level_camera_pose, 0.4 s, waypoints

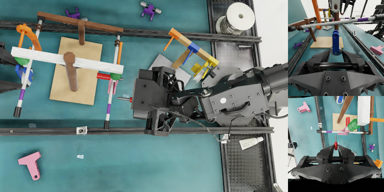R 122 601 128, -48 86 18, 9 -16 98, 12. L -167 708 202, 98 20 -9, -9 0 -100, 42. Camera 758, 22 95 22, 98 -22 0
R530650282452586518509484598012 L458677300598520491491500400042

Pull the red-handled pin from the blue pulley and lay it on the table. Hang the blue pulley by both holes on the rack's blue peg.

R536665282457590510511495599000 L457678300597522492492499400033
